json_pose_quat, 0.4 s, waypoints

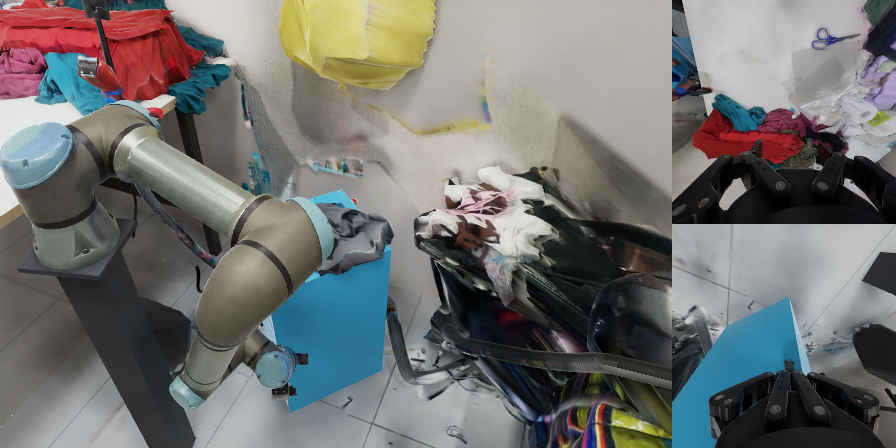R 133 -617 -501, 63 10 -77, -15 99 0, 0. L 374 323 426, 48 -2 -88, 3 100 -1, 87. Camera -635 -864 652, 75 11 -65, 13 -99 -1
{"right": {"position": [0.133, -0.617, -0.501], "rotation": [0.336, -0.072, 0.939, 0.027], "gripper": 0.000}, "left": {"position": [0.374, 0.323, 0.426], "rotation": [0.249, 0.012, 0.968, -0.008], "gripper": 0.087}}

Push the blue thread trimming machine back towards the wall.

{"right": {"position": [0.133, -0.613, -0.497], "rotation": [0.335, -0.077, 0.939, 0.028]}}
